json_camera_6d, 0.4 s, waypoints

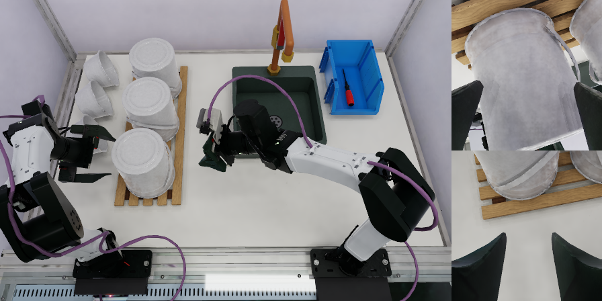R -57 11 887, -89 8 45, 17 -85 50, 44. L -316 17 928, 31 19 93, 12 -98 16, 87. Camera 943, -1 -48 -88
{"right": {"position": [-0.057, 0.011, 0.887], "rotation": [-0.427, -0.517, -0.742, 0.171, -0.852, 0.495], "gripper": 0.044}, "left": {"position": [-0.316, 0.017, 0.928], "rotation": [-0.942, -0.063, 0.329, 0.123, -0.979, 0.164], "gripper": 0.087}}

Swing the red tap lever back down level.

{"right": {"position": [-0.012, -0.025, 0.874], "rotation": [-0.270, -0.612, -0.743, 0.287, -0.788, 0.545], "gripper": 0.000}, "left": {"position": [-0.331, 0.009, 0.927], "rotation": [-0.919, -0.240, 0.314, 0.260, -0.965, 0.024], "gripper": 0.087}}
